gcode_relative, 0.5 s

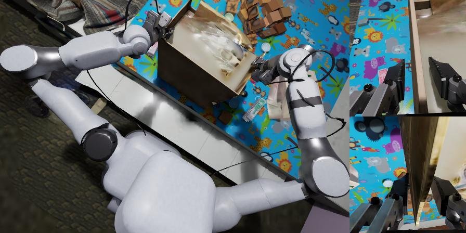R 668 -145 497, 40 11 -91, 5 99 14, 29. L 586 306 497, 76 -5 -65, -6 -100 0, 29. Camera 125 89 1253, 14 -5 -99, 54 -84 11

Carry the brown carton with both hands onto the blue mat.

T1 G91 G1 X-26.4 Y-7.2 Z62.5 A-0.1 B-6.7 C0.1 S45.2
T2 G91 G1 X-26.2 Y8.2 Z62.5 A0.0 B-6.6 C0.2 S45.8
